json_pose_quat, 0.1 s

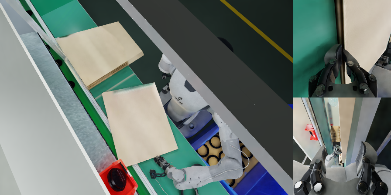R 67 -170 21, 100 -2 1, 1 1 -100, 71. L 456 195 19, 10 -73 -67, -26 -67 69, 0. Camera 462 89 1239, -19 -24 -95, -78 63 0
{"right": {"position": [0.067, -0.170, 0.021], "rotation": [0.500, -0.490, 0.505, -0.505], "gripper": 0.071}, "left": {"position": [0.456, 0.195, 0.019], "rotation": [0.393, 0.908, -0.102, 0.101], "gripper": 0.000}}

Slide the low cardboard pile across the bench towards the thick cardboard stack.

{"right": {"gripper": 0.070}, "left": {"position": [0.435, 0.185, 0.018], "rotation": [0.396, 0.909, -0.100, 0.087]}}
